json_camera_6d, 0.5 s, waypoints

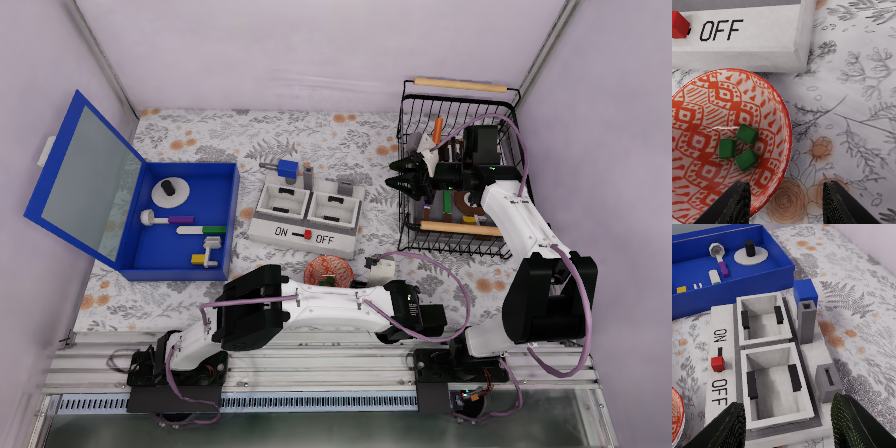R 125 -104 859, -87 -9 49, 36 -80 49, 37. L 53 137 878, -22 -24 95, 95 16 26, 33. Camera 937, 4 -50 -87
{"right": {"position": [0.125, -0.104, 0.859], "rotation": [-0.350, -0.596, -0.723, 0.355, -0.799, 0.486], "gripper": 0.037}, "left": {"position": [0.053, 0.137, 0.878], "rotation": [0.215, -0.958, -0.190, 0.952, 0.162, 0.261], "gripper": 0.033}}

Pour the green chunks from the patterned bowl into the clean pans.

{"right": {"position": [0.125, -0.104, 0.859], "rotation": [-0.350, -0.597, -0.722, 0.356, -0.797, 0.487], "gripper": 0.038}, "left": {"position": [0.051, 0.140, 0.891], "rotation": [0.257, -0.943, -0.210, 0.930, 0.182, 0.319], "gripper": 0.034}}
